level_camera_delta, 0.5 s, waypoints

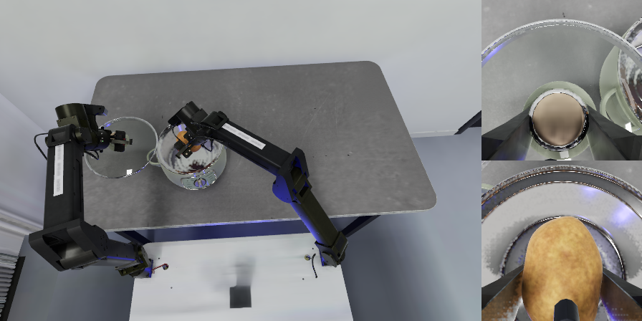R -198 772 496, -47 83 31, 59 3 81, 58. L -410 698 461, 5 83 56, 99 2 -13, 44. Camera 929, -2 88 48, 100 2 0

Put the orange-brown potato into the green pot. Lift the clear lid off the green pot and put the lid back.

R485561515500502496460 L491501497499501497456
